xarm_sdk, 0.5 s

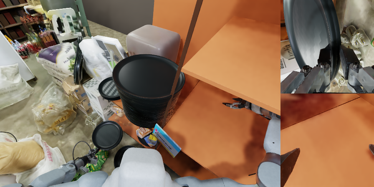R 537 -575 605, 69 42 -59, 49 -87 -5, 101. L 282 353 215, 75 -34 -57, -52 22 -82, 13. Camera -70 2 1305, 67 4 -74, 7 -100 1
right.set_servo_cartesian([537.3, -575.1, 604.9, -175.5, -53.8, 25.4])
right.set_gripper_position(850)
left.set_servo_cartesian([282.0, 352.5, 215.3, -124.6, -0.6, -114.2])
left.set_gripper_position(108)

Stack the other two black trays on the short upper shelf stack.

left.set_servo_cartesian([316.4, 427.6, 312.8, -123.5, 0.1, -103.2])
left.set_gripper_position(0)
